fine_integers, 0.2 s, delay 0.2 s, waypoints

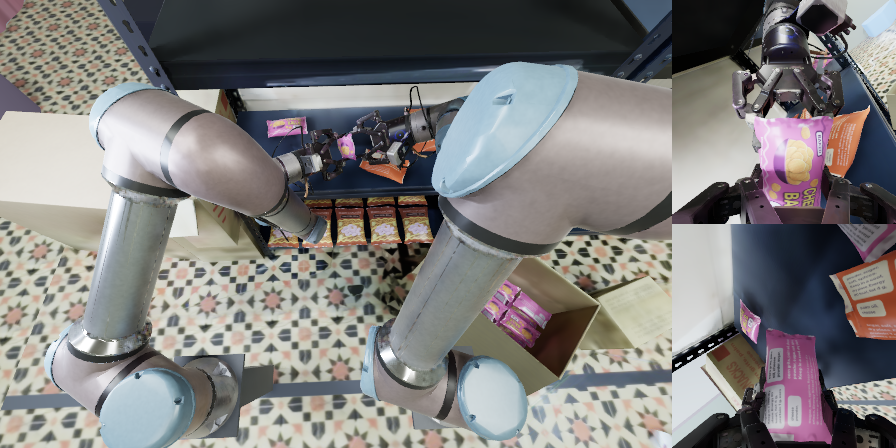R 602 -90 117, 11 87 -48, -66 -30 -69, 60. L 620 -72 92, 54 -81 -22, -67 -26 -70, 61. Camera 65 -19 747, 43 -2 -90, -3 -100 1
60184,-8960,11741,-19332,8017,3281,5987,62047,-7213,9174,14964,-18387,18797,6092

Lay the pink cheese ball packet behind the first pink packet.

60128,-8875,11847,-19287,7975,3315,8760,62121,-7161,9075,14989,-18404,18764,2024
